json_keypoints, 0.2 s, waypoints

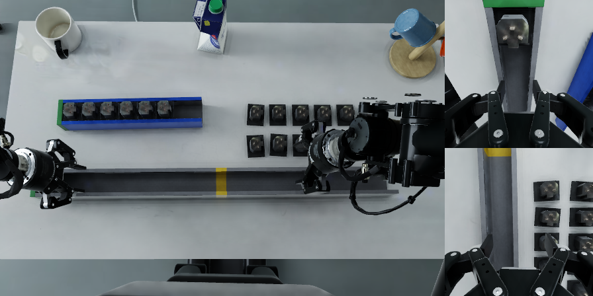R 303 -178 87, 1 26 -97, 100 -2 1, 78. L 278 300 78, 1 -32 -95, 100 -1 1, 47. Camera 149 -1 904, 23 -1 -97, -1 -100 1
{"right": {"points": [302.1, -208.5, 202.7, 254.5, -176.7, 86.5, 352.3, -178.8, 87.0]}, "left": {"points": [276.9, 338.2, 191.9, 311.2, 299.5, 78.5, 243.9, 300.4, 77.8]}}

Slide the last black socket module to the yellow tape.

{"right": {"points": [285.8, -180.6, 200.7, 237.7, -149.2, 84.4, 336.1, -150.8, 85.0]}, "left": {"points": [274.8, 367.0, 190.5, 307.8, 329.2, 76.7, 241.9, 329.7, 76.5]}}
